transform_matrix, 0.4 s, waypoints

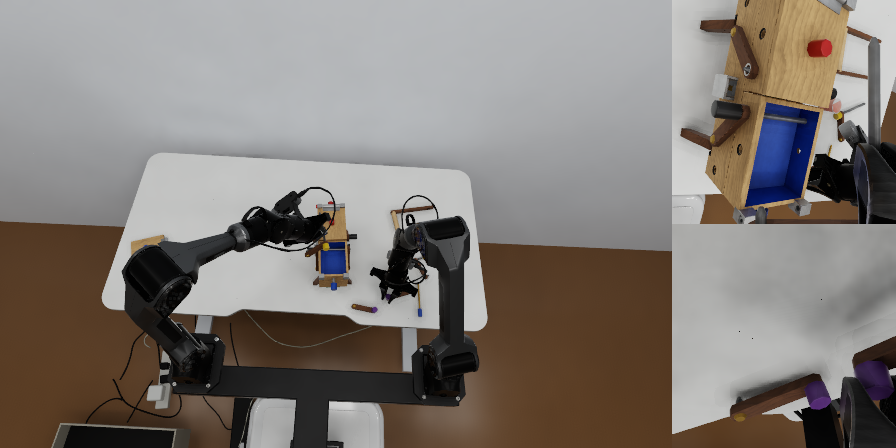R 218 -194 49, -38 13 -92, -45 -89 6, 16. L 318 11 270, 36 -51 -78, 27 -74 62, 6. Camera -146 -27 1200, 47 0 -89, 5 -100 2
right matrix: 0.806 -0.455 -0.378 0.218 -0.439 -0.889 0.132 -0.194 -0.396 0.059 -0.916 0.049; gripper: 0.016
left matrix: 0.891 0.270 0.364 0.318 0.434 -0.740 -0.514 0.011 0.130 0.617 -0.776 0.270; gripper: 0.006

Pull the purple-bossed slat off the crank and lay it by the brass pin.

right matrix: 0.796 -0.481 -0.368 0.222 -0.466 -0.874 0.134 -0.194 -0.386 0.065 -0.920 0.027; gripper: 0.000
left matrix: 0.557 0.806 0.200 0.301 0.720 -0.349 -0.599 0.013 -0.413 0.478 -0.775 0.274; gripper: 0.000
